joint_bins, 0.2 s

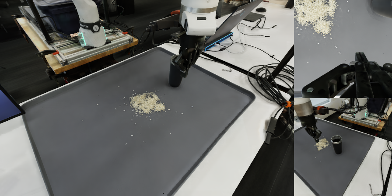R joints -1 33 3 -92 0 127 2, 695 27 157, 1 3 -100, -1 100 3, 2. Camera 921 -353 463, -52 46 -72, 65 76 2

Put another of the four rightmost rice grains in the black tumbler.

136 113 133 105 127 136 138 0
